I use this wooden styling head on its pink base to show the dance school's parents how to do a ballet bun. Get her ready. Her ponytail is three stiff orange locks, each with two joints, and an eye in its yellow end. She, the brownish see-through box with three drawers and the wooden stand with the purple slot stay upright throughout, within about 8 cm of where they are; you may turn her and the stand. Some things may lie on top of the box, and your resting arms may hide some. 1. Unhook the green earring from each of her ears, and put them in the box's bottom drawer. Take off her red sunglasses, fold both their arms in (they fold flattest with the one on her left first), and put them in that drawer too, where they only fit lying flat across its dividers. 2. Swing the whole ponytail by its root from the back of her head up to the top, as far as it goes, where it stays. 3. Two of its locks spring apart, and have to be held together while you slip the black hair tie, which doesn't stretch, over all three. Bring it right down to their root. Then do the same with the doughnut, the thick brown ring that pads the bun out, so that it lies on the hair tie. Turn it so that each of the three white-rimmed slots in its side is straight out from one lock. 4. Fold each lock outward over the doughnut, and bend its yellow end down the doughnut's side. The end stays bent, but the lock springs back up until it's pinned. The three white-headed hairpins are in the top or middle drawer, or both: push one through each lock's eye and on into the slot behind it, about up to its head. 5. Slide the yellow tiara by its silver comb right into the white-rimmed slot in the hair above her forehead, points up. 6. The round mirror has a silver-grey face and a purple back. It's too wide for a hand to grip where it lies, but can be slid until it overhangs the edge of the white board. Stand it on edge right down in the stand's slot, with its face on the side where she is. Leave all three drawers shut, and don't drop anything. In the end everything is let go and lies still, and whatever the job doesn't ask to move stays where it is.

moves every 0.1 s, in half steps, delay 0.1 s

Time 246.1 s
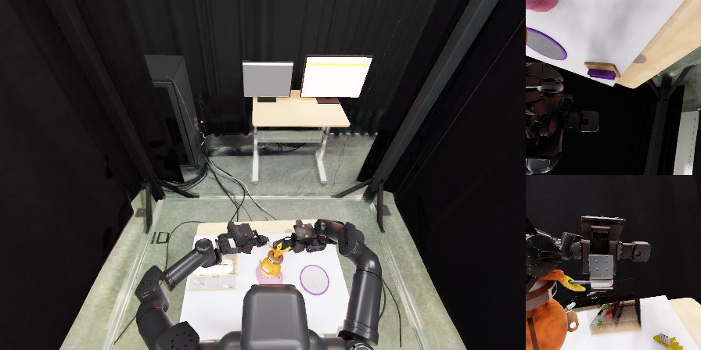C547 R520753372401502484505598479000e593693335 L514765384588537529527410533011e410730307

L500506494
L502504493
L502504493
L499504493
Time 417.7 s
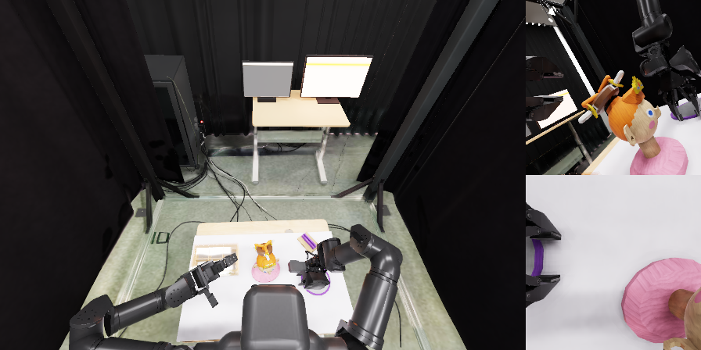C547 R556804350469595498494500600040e601672329 L478749357584500554473586543022e382701274

R541500505
R542500506
R542500506
R542500506
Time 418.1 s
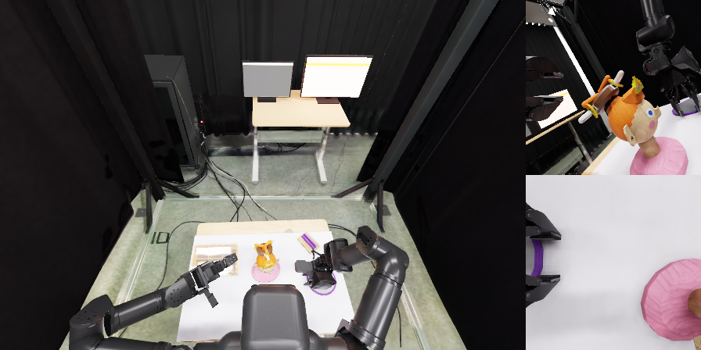C547 R564804350469595498494500600040e605672327 L478749357584500554473586543022e382701274

R541500505
R541500505
R541500505
R544500505
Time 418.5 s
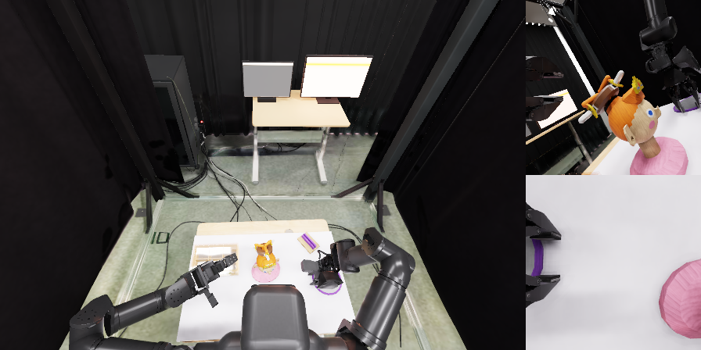C547 R571804351469595498494500600040e608672325 L478749357584500554473586543022e382701274

R544500505
R544500505
R541500505
R541500505
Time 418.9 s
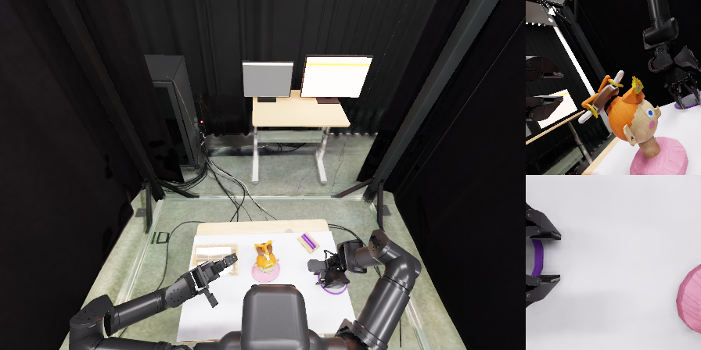C547 R579804351469595498494500600040e612672322 L478749357584500554473586543022e382701274

R524476503
R505452503
R500436506
R507432505
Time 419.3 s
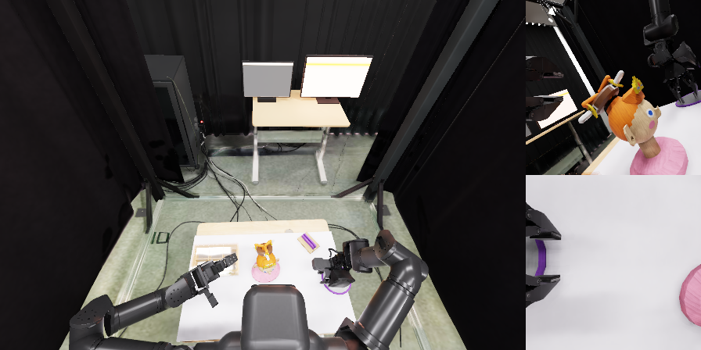C547 R582798351469595497494501600040e614668319 L478749357584500554473586543022e382701274

R507458505
R501484504
hold
hold
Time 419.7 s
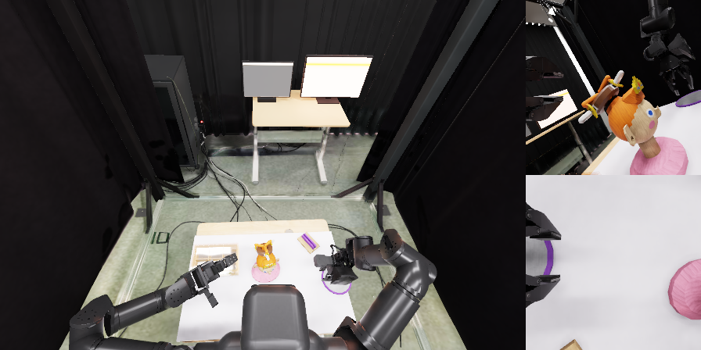C547 R583791352469595498494500600040e614663316 L478749357584500554473586542022e382701274

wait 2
R512498505502504499500e505500496
R543494516500518497500e517498483
R587486529497536497500e535500468
R632480535497554497500e553504448
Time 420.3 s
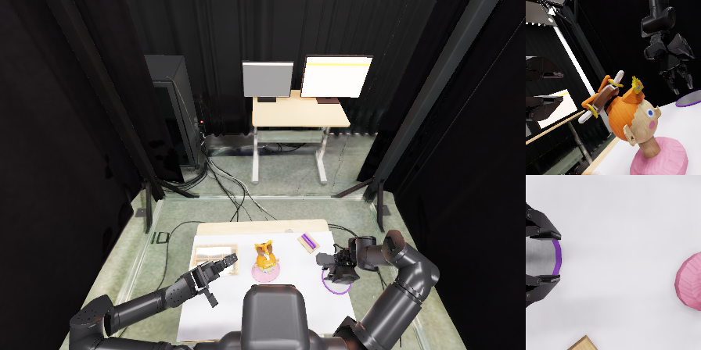C547 R588790353470595500503501600040e617663313 L478749357584500554473586542022e382701274

R662476528494568500500e565510432
R675478509491580508500e572522418
R674486487489590517500e575536408
R660500460486594530500e572554403
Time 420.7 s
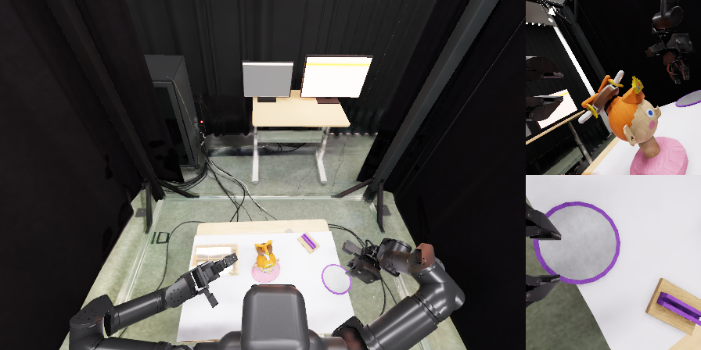C547 R619786356469595509551509586040e629666300 L478749357584500554473586542022e382701274

R631514442486594546500e565574401
R595530433486592558500e555592404
R558544435489588567500e543608414
R520552449493580576500e526620428
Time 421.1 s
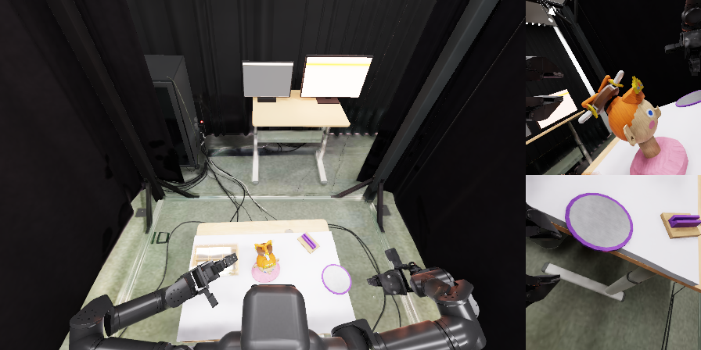C547 R641789344447581526583543536040e641681282 L478749357584500554473586542022e382701274

R489554468497572581500e510630444
R468552487502562580500e496630461
R452542509506552576500e483626480
R448534523508544572500e473614496
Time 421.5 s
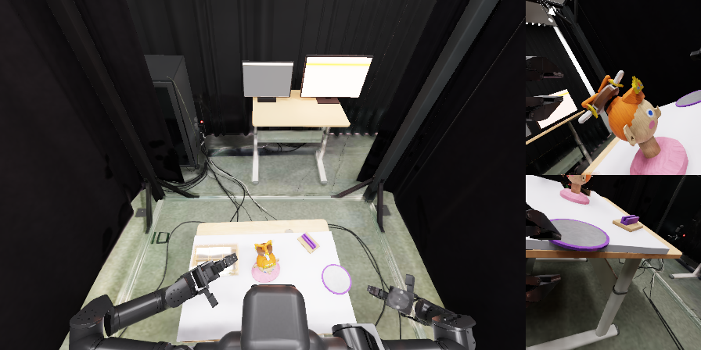C547 R638799339430544556553585499040e643706271 L478749357584500554473586542022e382701274

R451528528510538565500e467602507
R453520534511530553500e465586514
R459512532509522542500e469566516
R469508526507514530500e473546515
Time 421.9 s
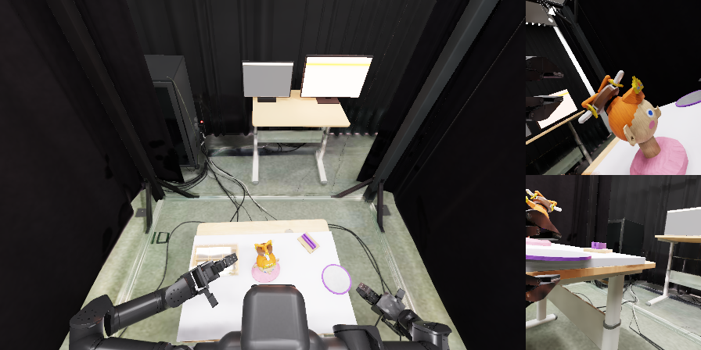C547 R629803344434512574514599497040e637724272 L478749357584500554473586542022e382701274

R482504515504508517500e483528511
R494502508502504506500e494510505
hold
hold
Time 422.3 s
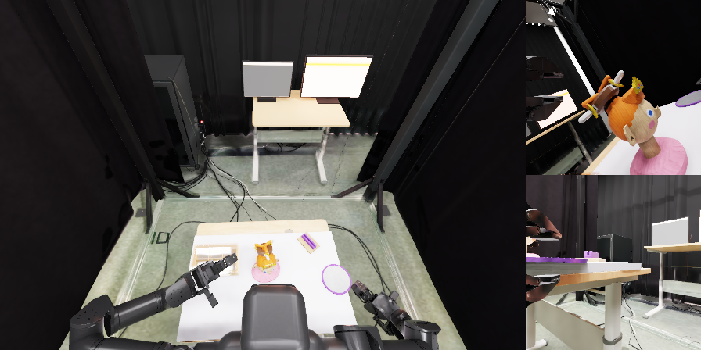C547 R625803347438500579500600500040e634730274 L478749357584500554473586542022e382701274

hold
hold
R489502512500500500492
R478502521500500500492
R474498525500500500494
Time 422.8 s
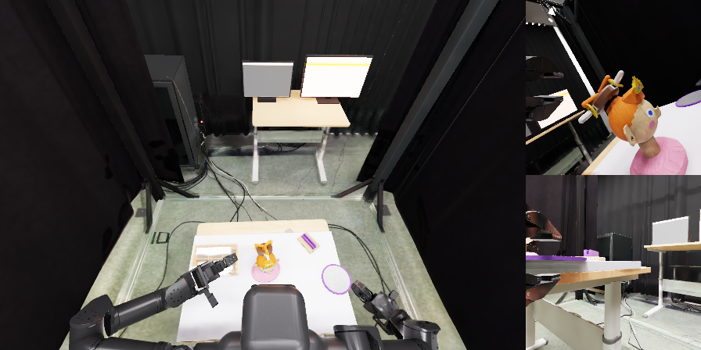C547 R624804348438501579500600500036e634730274 L478749357584500554473586542022e382701274

R478498521
R486496517
R492496512
R491496511
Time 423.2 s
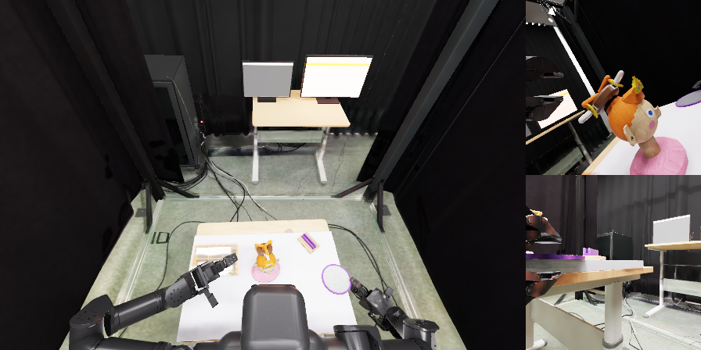C547 R620804351438501579500600499033e634730274 L478749357584500554473586542022e382701274

R491498511
R490498513
R492498515
R490498513
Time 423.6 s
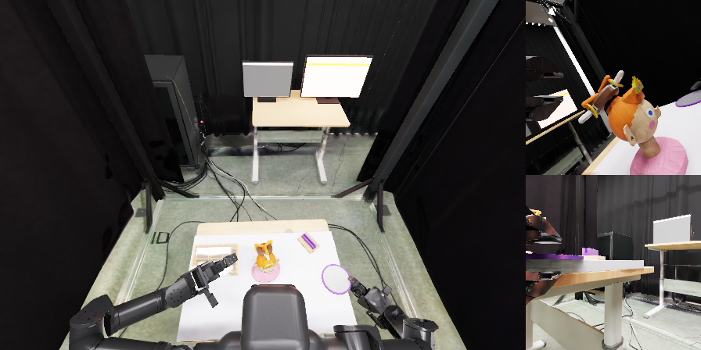C547 R619804353438501579501600499033e633730275 L478749357584500554473586542022e382701274

R494498508501500502467
R498498504501500502467
R500498503500500500479
R500498500500500500494
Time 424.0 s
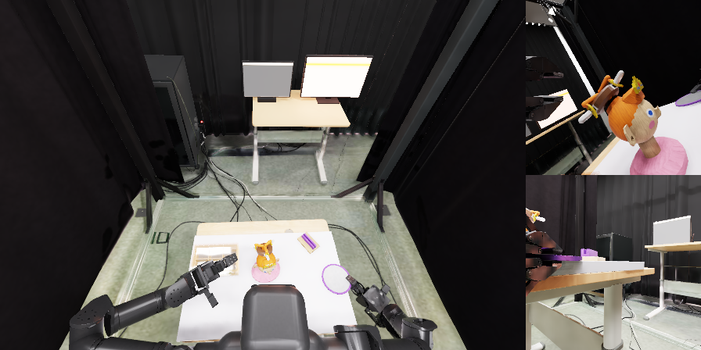C547 R617804355439500579500600500006e633731275 L478749357584500554473586542022e382701274

R500498500500498500494
R500498500500500500494
hold
hold
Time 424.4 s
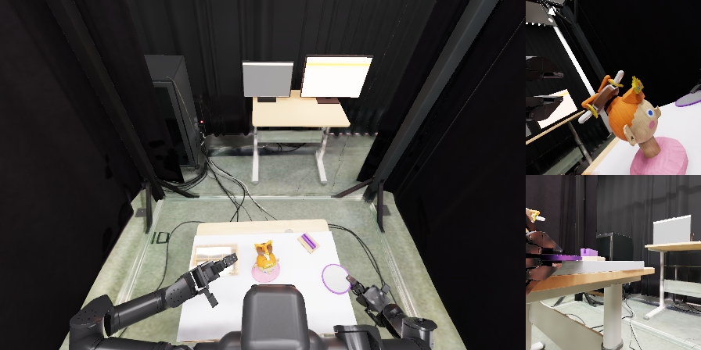C547 R617804355438500579500600500006e633731275 L478749357584500554473586542022e382701274

hold
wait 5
R500490500
R500478500
R501466502
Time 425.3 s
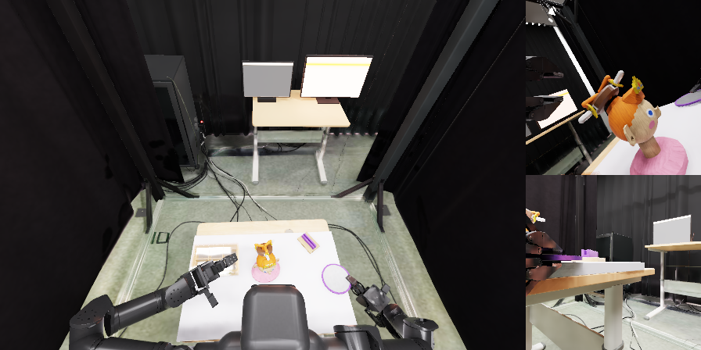C547 R617802355438500579500600500006e634729275 L478749357584500554473586542022e382701274

R500462500
R500444500
R499428498
R500450497
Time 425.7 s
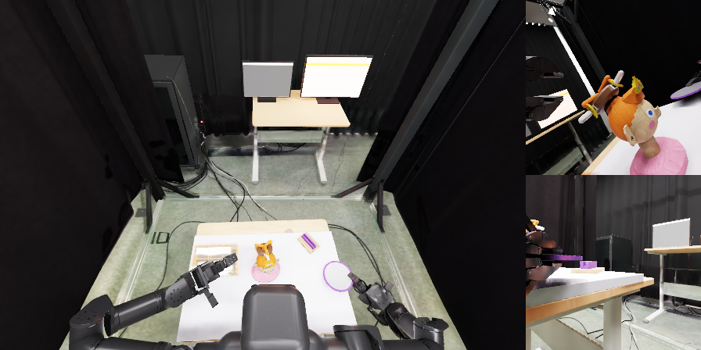C547 R617793355439500579500600500006e638721273 L478749357584500554473586542022e382701274

R497484497
R497502497
hold
hold
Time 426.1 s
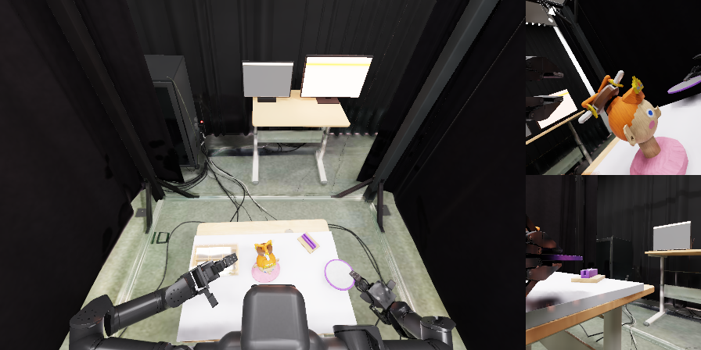C547 R617789355438500579500600500006e641714272 L478749357584500554473586542022e382701274

R492492506506496485495
R485482513510490471495
R479472515513488466495
R479468518514490467495
R477468516514490467495
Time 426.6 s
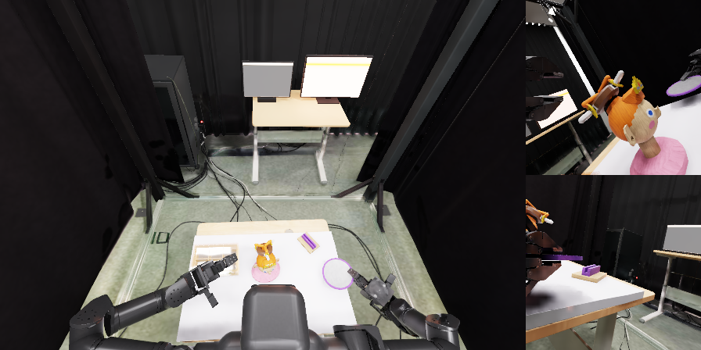C547 R615786357435508575520598507006e642709272 L478749357584500554473586542022e382701274

R479470515514488467495
R479470515513488468495
R479470518511490467495
R479468518513490466495
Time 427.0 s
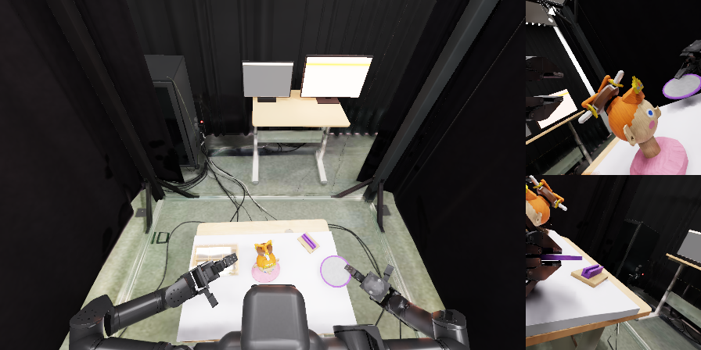C547 R611781360432518571542589517006e643701272 L478749357584500554473586542022e382701274

R479466518514488467495
R480468520514488467495
R480468520514490467495
R480468520514490467495
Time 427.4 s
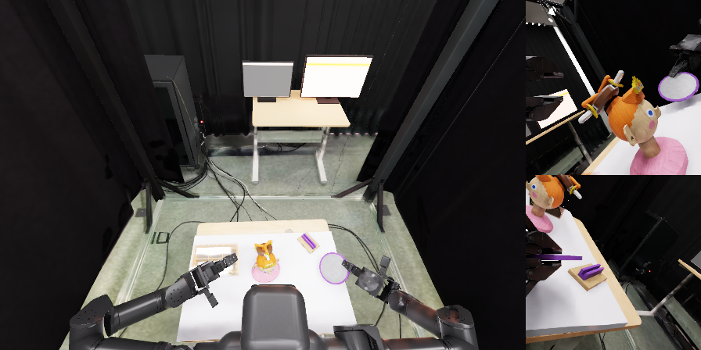C547 R607776363433529568561574528006e644693272 L478749357584500554473586542022e382701274

R479468518514488467495
R480466520514488467495
R480466520514490467495
R480466520516490466495
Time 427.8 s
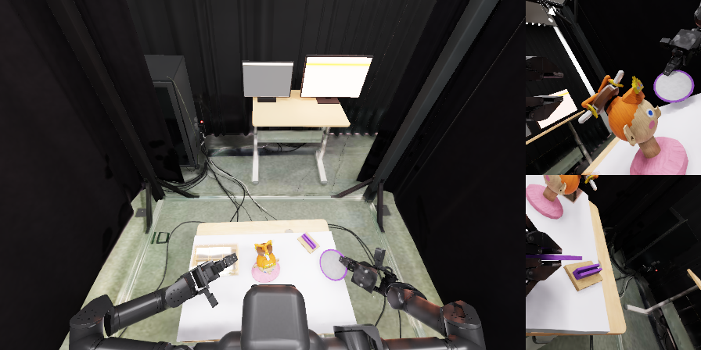C547 R603771366436540566574555539006e644687272 L478749357584500554473586542022e382701274

R479468518514488467495
R480466520514488467495
R480466520514488467495
R479466518514488467495
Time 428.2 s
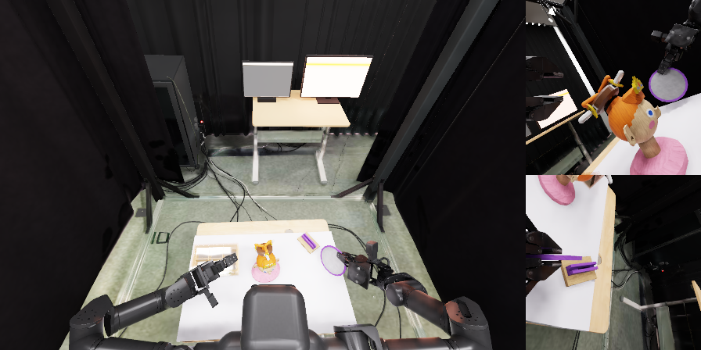C547 R599766370442549565581531549006e643681272 L478749357584500554473586542022e382701274

R479468518514490467495
R480466520514490467495
R477466519513488466495
R486476514509492479495
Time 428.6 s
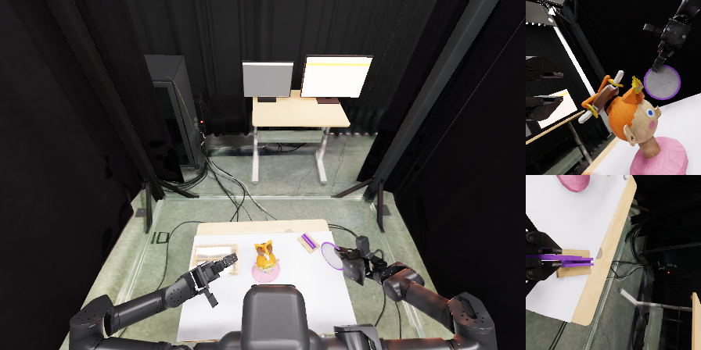C547 R596761373450557566582506557006e642676272 L478749357584500554473586542022e382701274

R492486506505496496495
hold
hold
R503498503
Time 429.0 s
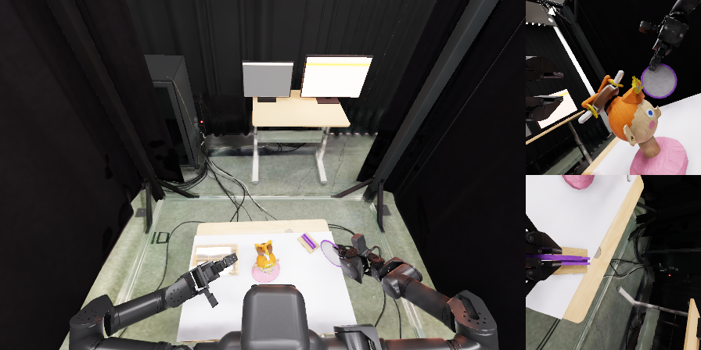C547 R594759374451557566580501560006e642675272 L478749357584500554473586542022e382701274

R503498503
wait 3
R487500519
R473502536
R463496547
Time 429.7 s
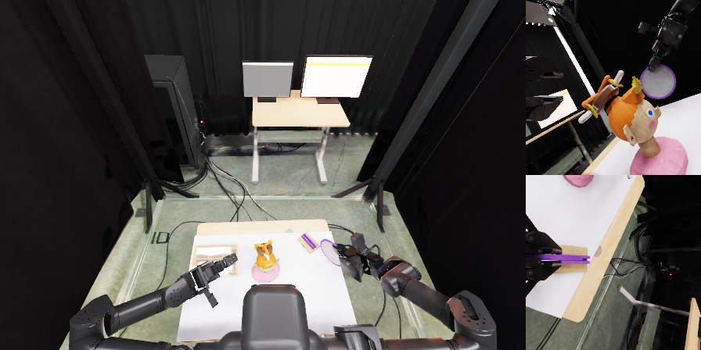C547 R593759376452558565580500559006e642678273 L478749357584500554473586542022e382701274

R463496549
R463494549
R463494549
R463490552
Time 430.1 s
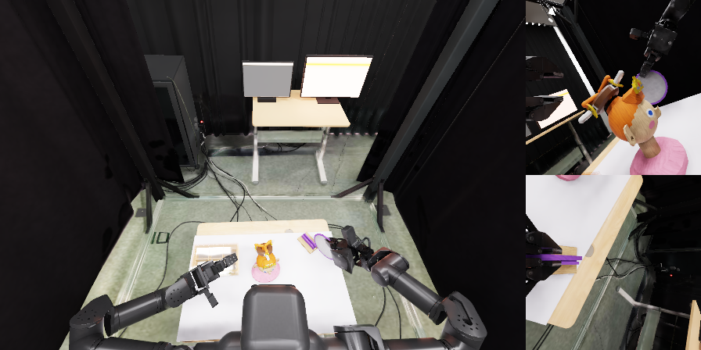C547 R586760384452559565580500560006e643693276 L478749357584500554473586542022e382701274

R463488552
R463486552
R463486552
R463490549
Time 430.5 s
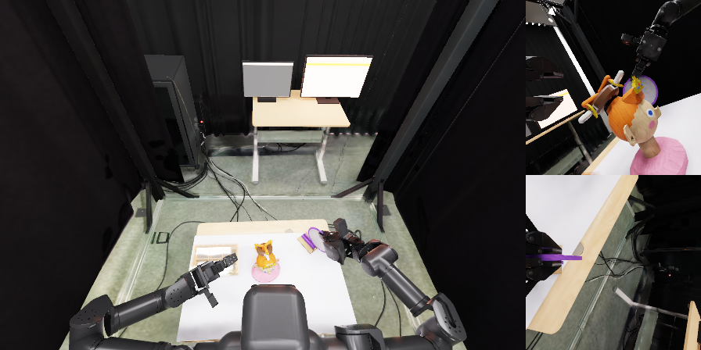C547 R581760393452558565580500559006e641709281 L478749357584500554473586542022e382701274

R467492541
R475494529
R482502523
R486510517
